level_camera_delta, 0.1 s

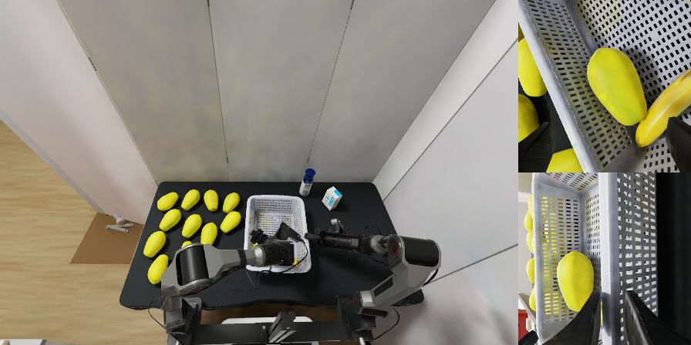R 227 873 391, -77 52 36, 55 83 -2, 14. L 44 823 340, -21 86 47, 80 43 -43, 82. Camera 977, 2 76 64, 100 -3 0

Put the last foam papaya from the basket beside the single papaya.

R501502500499501499491 L518501505508491492501
